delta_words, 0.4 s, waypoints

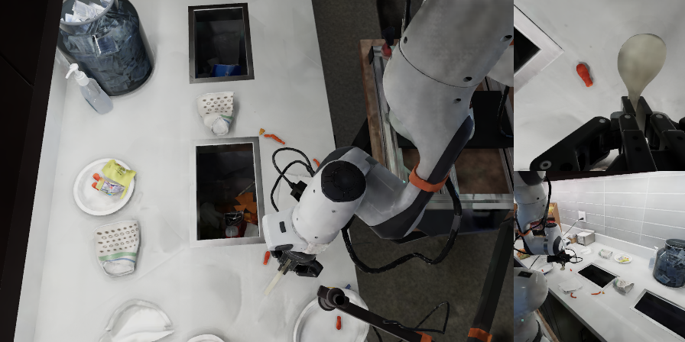R 62 844 95, -20 94 -26, 80 0 -61, 10. Camera 904, 0 93 36, 100 0 0

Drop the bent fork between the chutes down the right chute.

R right 4 up 27 away 174 tipaway 3 tipright 3 close 10
